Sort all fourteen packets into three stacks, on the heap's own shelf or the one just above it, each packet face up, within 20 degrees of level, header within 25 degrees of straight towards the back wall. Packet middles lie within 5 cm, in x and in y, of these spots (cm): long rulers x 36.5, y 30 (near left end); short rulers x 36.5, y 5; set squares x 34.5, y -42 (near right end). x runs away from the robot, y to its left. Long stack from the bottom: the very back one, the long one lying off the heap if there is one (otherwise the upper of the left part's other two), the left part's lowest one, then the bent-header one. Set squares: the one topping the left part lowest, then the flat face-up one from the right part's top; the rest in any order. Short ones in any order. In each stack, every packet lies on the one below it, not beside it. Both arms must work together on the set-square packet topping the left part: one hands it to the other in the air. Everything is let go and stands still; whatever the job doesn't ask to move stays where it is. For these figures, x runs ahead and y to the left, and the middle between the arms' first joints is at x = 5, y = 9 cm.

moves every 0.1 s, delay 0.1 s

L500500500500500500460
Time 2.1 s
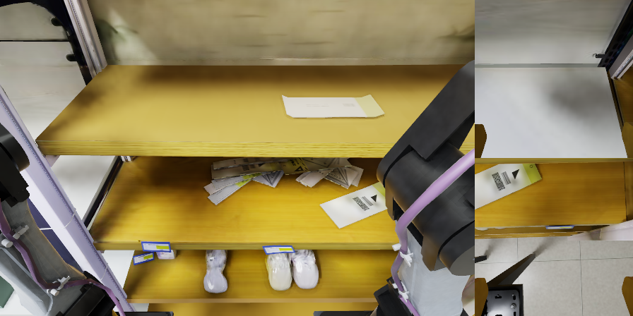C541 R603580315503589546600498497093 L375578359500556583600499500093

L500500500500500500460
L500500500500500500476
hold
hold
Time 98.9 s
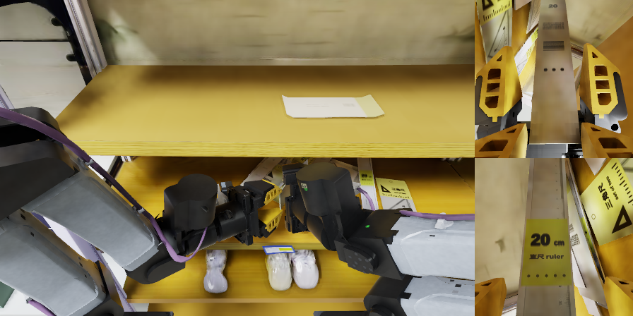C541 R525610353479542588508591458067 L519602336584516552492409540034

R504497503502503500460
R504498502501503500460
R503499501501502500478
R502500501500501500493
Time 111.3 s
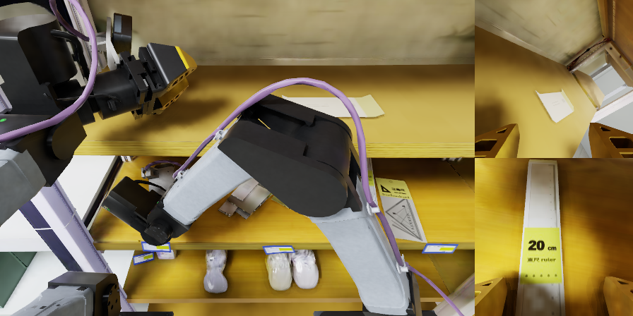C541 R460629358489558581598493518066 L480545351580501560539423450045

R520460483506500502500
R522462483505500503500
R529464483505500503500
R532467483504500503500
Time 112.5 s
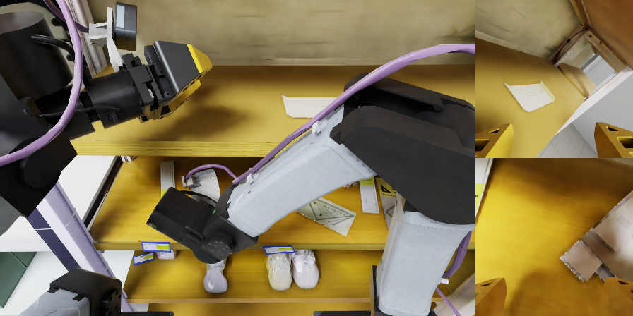C541 R487622345493560580596484521066 L488539338585495553536431437054

R522482495501498509500 L513526480500501506500
R519481498501498509500 L510532484501500507500
R522483498501497509500 L510538485502499509500
R529484497501497509500 L513544478503502510500
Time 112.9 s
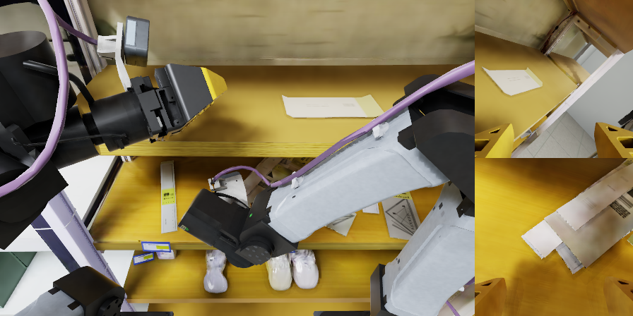C541 R499622342493562578596484521066 L493542328588495547533435432054

R530482499502496510500 L514547481505501511500
R529483500503495511500 L512551490506498511500
R530484501504495511500 L512556496507496512500
R515484502505494510500 L508542501507495510500
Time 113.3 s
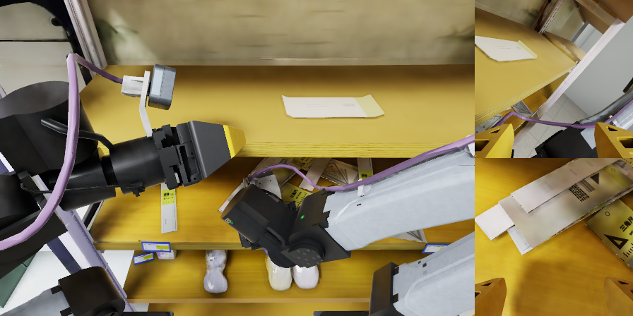C541 R514621341491564577597487521066 L498555319592501540533440427054

R511484504506494510500 L507536504509494508500
R512485505507493510500 L508534507511494508500
R521486505508494510500 L511543506511495509500
R519483508510493511500 L511544508511494510500
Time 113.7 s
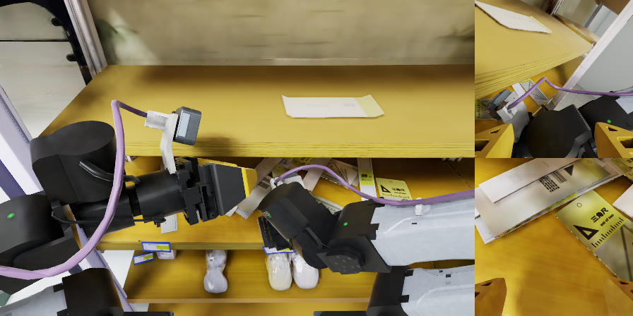C541 R525621341489563577597490522066 L501568319590509542540448425054

R515483510511492510500 L510543511512493510500
R514486511511491508500 L510544513512493510500
R503486508510490506500 L507531511510494507500
R499483509511489506500 L504528512509494507500
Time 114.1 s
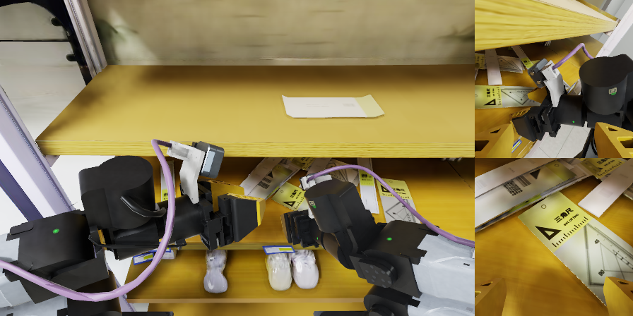C541 R536621343487558580598495519066 L504583321587517547550459423054

R499480510511489507500 L503527514510494507500
R506479513512491507500 L503538516510493510500
R499479510511490506500 L501531512508495508500
R496478509512488505500 L497527516508493507500
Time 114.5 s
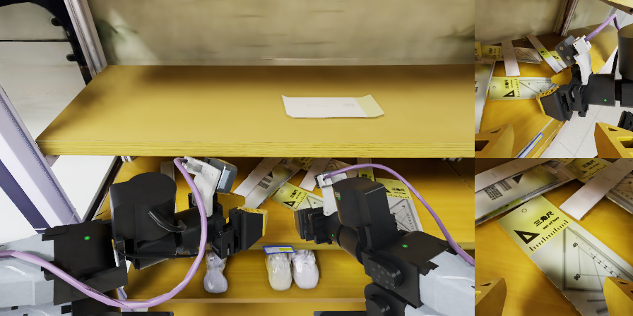C541 R542621346485556582598498519066 L505594325582524553558470424054

R498477509512487505500 L494522520510492506500
R505476510513489505500 L493528524510490507500
R506475509514488504500 L489534530509489510500
R503475507515486504500 L487526534509488509500
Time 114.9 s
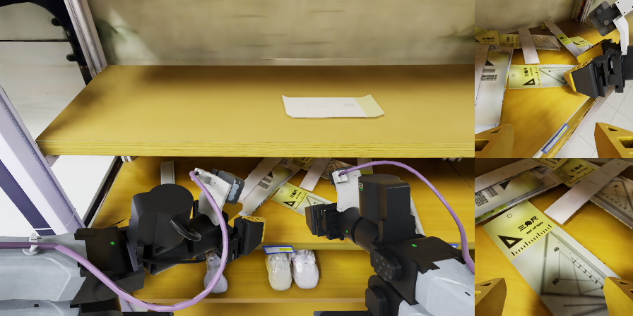C541 R548620347483554582598501520066 L504605330575531559566480427054

R502475506515486503500 L488514534510489506500
R503475505516485502500 L492508535508491505500
R504475505516485500500 L495505538507493505500
R507476505516486499500 L498505542505494505500
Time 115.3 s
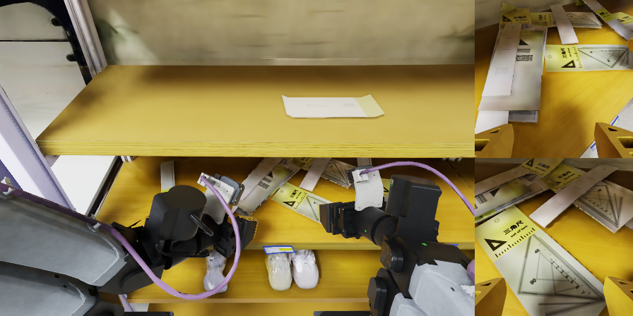C541 R555619347479551583598505521066 L500616341561540568576491436054

R511475506517487498500 L504500538504498503500
R514474508518488496500 L507499529503501501500
R514472509519489495500 L508500520502503501500
R511469512520489492500 L507502514500504501500
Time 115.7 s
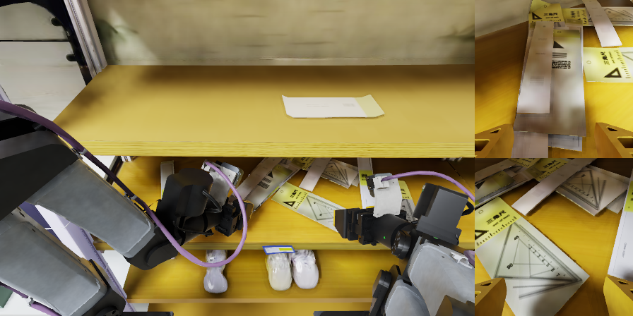C541 R562623345476552582597512520066 L498619353553544573582496443054

R506464514520489490500 L506503511500504501500
R503463515519490489500 L504504509499503501500
R501464515518491490500 L504507507498503502500
R502468513516493491500 L504507505498503502500
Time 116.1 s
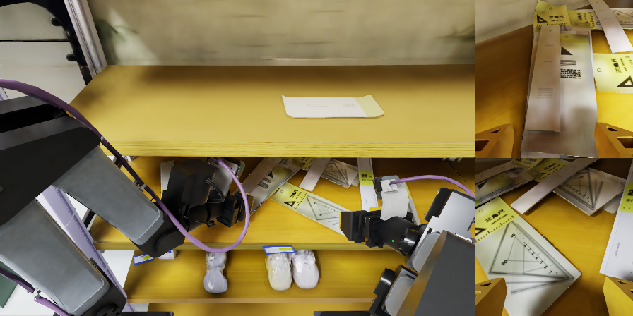C541 R563623345473549583596513524066 L498619358552544573582497443054

R502469513515494491500 L503508504498504502500
R503470512515494492500 L502511503497504502500
R502475511513495493500 L501512503497503503500
R501481508510497495500 L502510502497503502500
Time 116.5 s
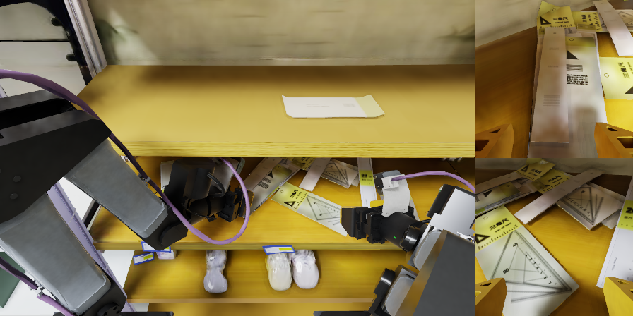C541 R564619347471544585596508528066 L498619361552545573582497444054

R500489504506498497500 L503508499498503502500
R500495502503499498500 L502509497497503502500
L502509496497504502500
L502509496497504502500
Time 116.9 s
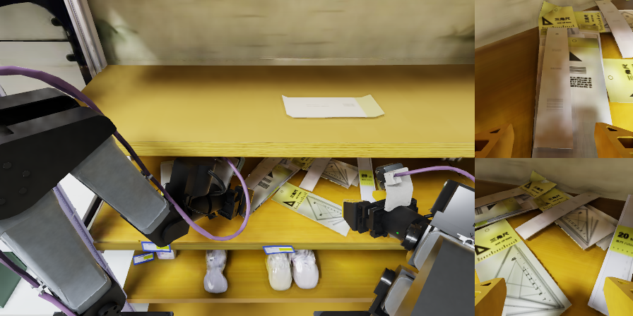C541 R564614349471538588595501531066 L498619363552545573583497444054

R500502499 L502509495498503502500
R500503499 L502509495498503502500
R500503499 L502508495498503502500
R500502499 L502505496
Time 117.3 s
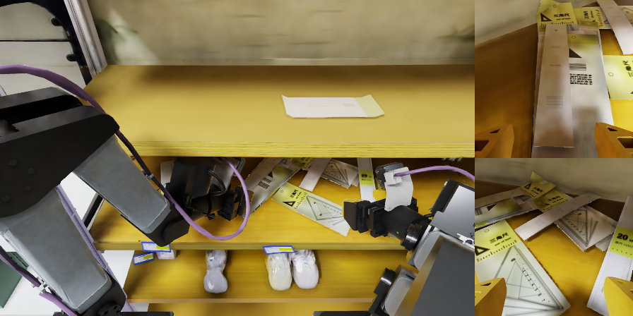C541 R564614349471538588595501531066 L498621363552546572582497443054

R500502499 L501503497
R500502499 L500503498
R500502499 L500502498
R500502499 L500502499
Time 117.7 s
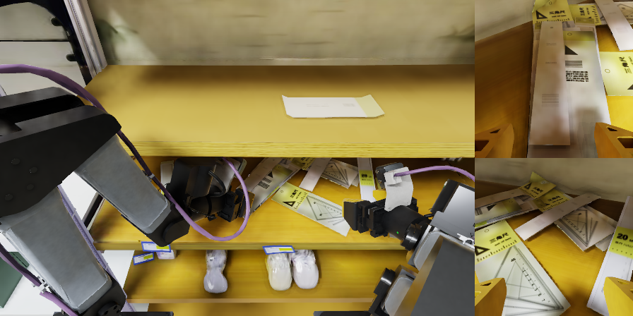C541 R564614349471538588595501531066 L499621362553547570581497441054

R500502499
R500502499
hold
hold
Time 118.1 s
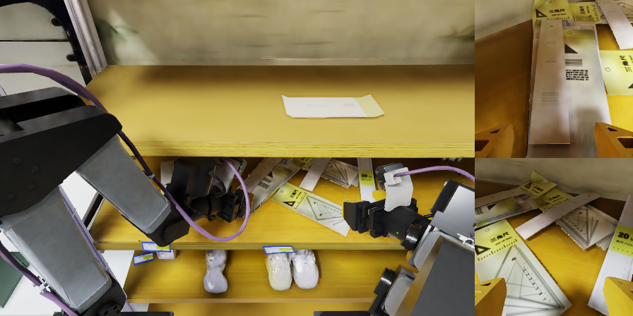C541 R564615349471538588595501531066 L499622362553547570581497441054

hold
hold
hold
L503501506499500500500
L506501512498500501500
